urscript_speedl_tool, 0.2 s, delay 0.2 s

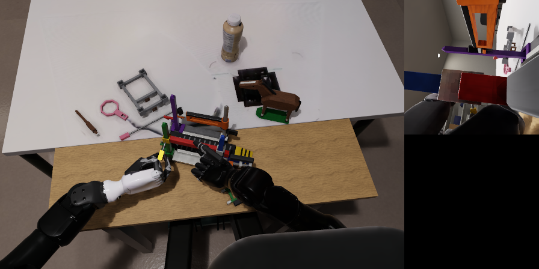R -20 755 347, -69 -14 71, -6 99 14, 22, tips -1 94 170, -1 138 178, -14 100 120, -32 100 120, -50 102 118. L -109 757 316, 31 23 92, 95 -2 -31, 10, tips -1 106 161, -4 137 172, 7 102 116, 26 106 115, 44 111 111. Camera 872, 0 90 45, 100 0 0

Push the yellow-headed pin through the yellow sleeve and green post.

speedl(in_tool([0.000, 0.000, 0.000, 0.00, 0.00, 0.00]), a=5) # right
rq_move(255) # right
set_thumb([0.000, 0.000, 0.000]) # right
set_index([0.000, 0.000, 0.000]) # right
set_middle([0.000, 0.000, 0.000]) # right
set_ring([0.000, 0.000, 0.000]) # right
set_little([0.000, 0.000, 0.000]) # right
speedl(in_tool([0.001, 0.001, 0.004, 0.00, 0.00, 0.00]), a=5) # left
rq_move(255) # left
set_thumb([0.000, 0.000, 0.000]) # left
set_index([0.000, 0.000, 0.000]) # left
set_middle([0.000, 0.000, 0.000]) # left
set_ring([0.000, 0.000, 0.000]) # left
set_little([0.000, 0.000, 0.000]) # left
